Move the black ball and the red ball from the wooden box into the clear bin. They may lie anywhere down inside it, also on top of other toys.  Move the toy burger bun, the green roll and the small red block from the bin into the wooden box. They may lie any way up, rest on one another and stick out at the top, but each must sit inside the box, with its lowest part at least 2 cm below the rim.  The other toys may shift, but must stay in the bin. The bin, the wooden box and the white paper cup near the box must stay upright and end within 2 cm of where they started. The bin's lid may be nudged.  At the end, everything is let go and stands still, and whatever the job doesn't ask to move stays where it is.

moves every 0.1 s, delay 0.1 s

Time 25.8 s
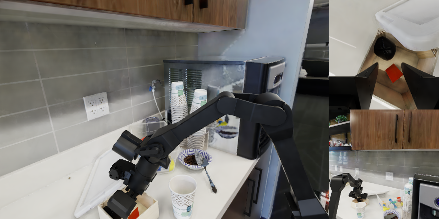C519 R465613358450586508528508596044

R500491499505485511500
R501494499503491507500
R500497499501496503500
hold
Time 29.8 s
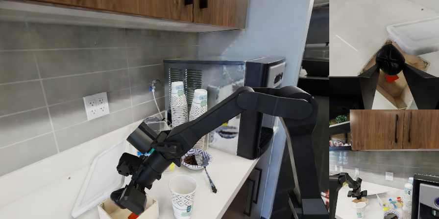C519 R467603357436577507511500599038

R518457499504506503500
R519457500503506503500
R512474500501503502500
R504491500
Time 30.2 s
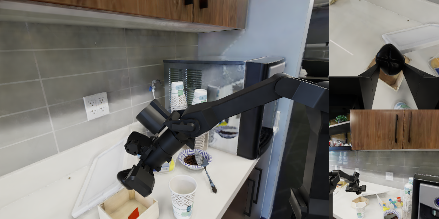C519 R474585356434573517519495598038

hold
hold
hold
R498500505502501500500
R491498518505502500500
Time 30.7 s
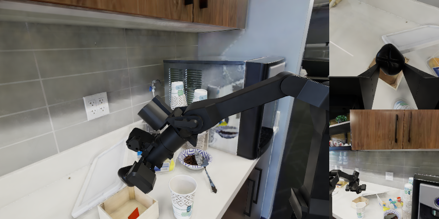C519 R473586357434573516519495598038

R484496537510503500500
R478494557515504499500
R476495575518506497500
R478498589521507495500
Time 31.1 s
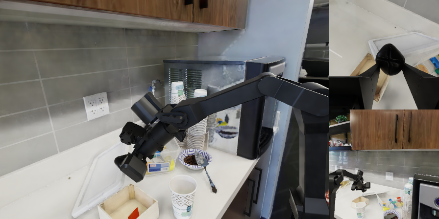C519 R466585374435570530523481595038

R485501601523509494500
R494505608523510491500
R505509611522511489500
R516514609521511486500
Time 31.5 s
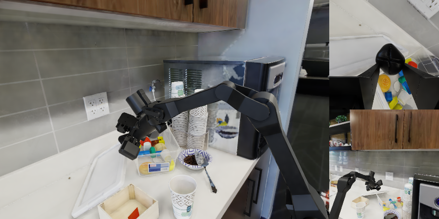C519 R462587414447563557530450582038

R526518603519511485500
R534518593517511485500
R536517579514510487500
R535517564511509488500
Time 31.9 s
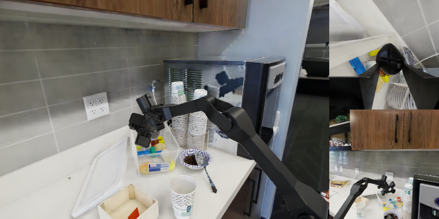C519 R475595458471553580526424560038

R529513546507507491500
R517508526504504494500
R507502509502502498500
hold
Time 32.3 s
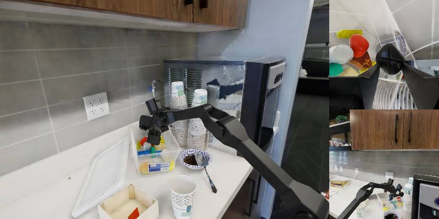C519 R483599471481550585523418553038

hold
hold
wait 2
R499505501498500500500
R499511502497501501500
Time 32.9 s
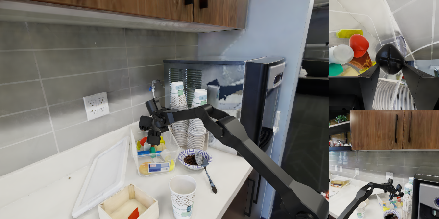C519 R482600470481550585523418553038

R499514502497502502500
R499516502496501502500
R500514502497501501500
R500513503498501501500
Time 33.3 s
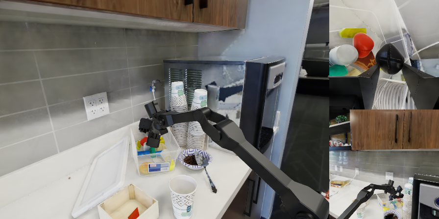C519 R482606471481553582526422557038

R499513503
R501512503499500501500
R501510502
R501508502
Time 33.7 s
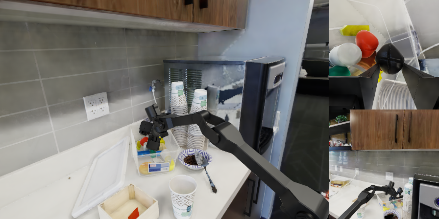C519 R482610472481554582527422557030

R500504501500500500533
R499502500500500500523
R500501500500500500513
hold
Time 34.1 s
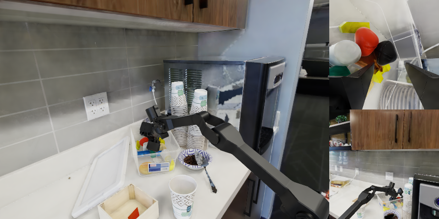C519 R482611472481554582527422557058

R501502500
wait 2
R501497499
R500492498
R499486496500499499500
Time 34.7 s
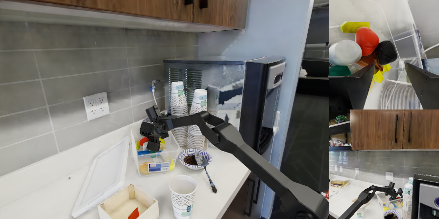C519 R483610472481554582527423557057

R497482494
R492478489500496498523
R489476485500494498523
R493484490500496499512
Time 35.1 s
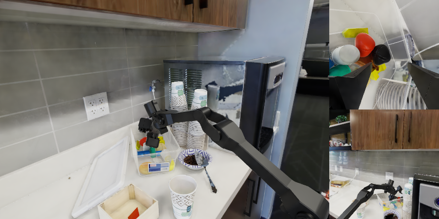C519 R481603469480555581524422558076

R498495496
hold
hold
hold
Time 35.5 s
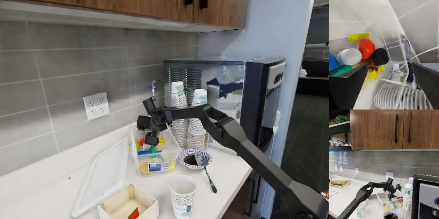C519 R479600467478555581522422559081

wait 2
R499503499499499501500
R496509495494496503500
R495516489487492505500
R493521481481490508500
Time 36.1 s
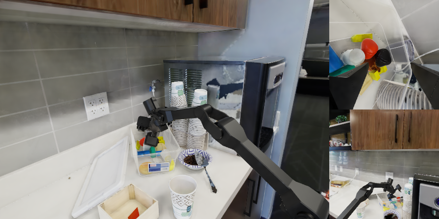C519 R479603466474559577522426564081

R493522476477490509500
R493520472476491510500
R496516472477492509500
R497512476481494508500
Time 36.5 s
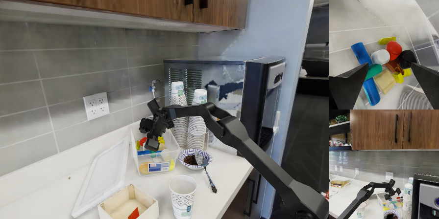C519 R476612454456576548520456588081

R499505485488497505500
R500501494495499502500
hold
hold
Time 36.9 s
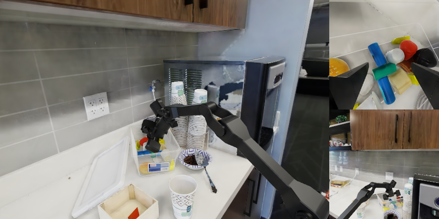C519 R476613451452579539520467592081

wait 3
R499505500500499500500
R500510501499497500500
R500513501499497500500
R501513501499497500500
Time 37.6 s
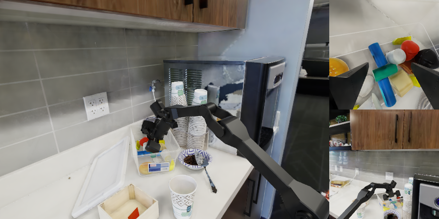C519 R476615451451579537518467593081

R500513501499497501500
R500514501
R500512502
R499511502500499500500
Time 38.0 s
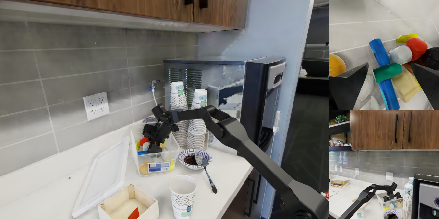C519 R476620451449579535516469594081

R499509501
R500507502
R500506501
R500505502
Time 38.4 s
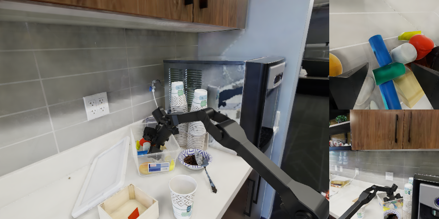C519 R476623452449579534515469594081

R500504500499499500494
R500500500500499500494
R500500500500500500488
R499501500500500500488
